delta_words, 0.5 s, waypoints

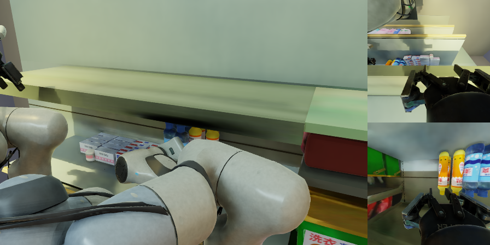R 56 419 894, 64 21 74, -76 2 65, 46. L -582 202 942, 21 88 42, -90 1 43, 88. Camera 600, 0 32 95, 100 0 0

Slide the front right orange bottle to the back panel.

R right 21 up 47 away 89 tipaway 6 ccw 9 tipright 3
